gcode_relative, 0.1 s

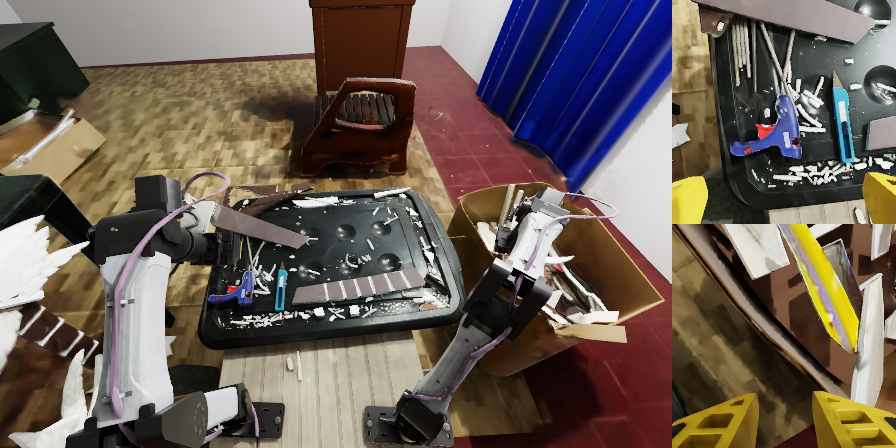R 411 -516 74, 27 -21 -94, -39 -92 9, 28. L 276 243 253, 49 0 -87, 2 -100 1, 79. Camera -58 -45 754, 64 3 -77, 3 -100 -2

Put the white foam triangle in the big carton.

T1 G91 G1 X4.4 Y25.9 Z2.6 A1.4 B2.3 C3.6 S23.3
T2 G91 G1 X0.0 Y0.0 Z0.0 A0.0 B0.0 C0.0 S79.8
